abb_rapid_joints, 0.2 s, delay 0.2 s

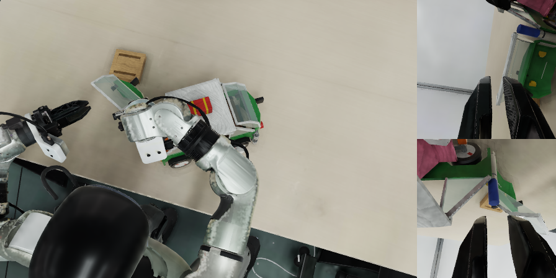R joints -103 -15 60 21 -36 -53 71, 293 105 162, 41 29 -87, -60 80 -1, 19. L joints 10 44 36 -4 2 -51 -46, 250 218 164, 77 -63 -12, -27 -16 -95, 12. Camera 55 -128 928, 28 11 -95, 36 -93 0
T_ROB_R: MoveAbsJ [-103.0,-14.9,59.7,21.4,-36.1,-53.3,71.2], vmax, fine, tool0;
T_ROB_R: g_MoveTo 19.1;
T_ROB_L: MoveAbsJ [10.0,44.1,35.7,-4.5,1.9,-51.1,-46.2], vmax, fine, tool0;
T_ROB_L: g_MoveTo 11.7;

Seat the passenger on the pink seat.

T_ROB_R: g_MoveTo 18.2;
T_ROB_L: MoveAbsJ [24.6,41.6,43.9,-17.7,-13.1,-31.3,-46.3], vmax, fine, tool0;
T_ROB_L: g_MoveTo 18.3;
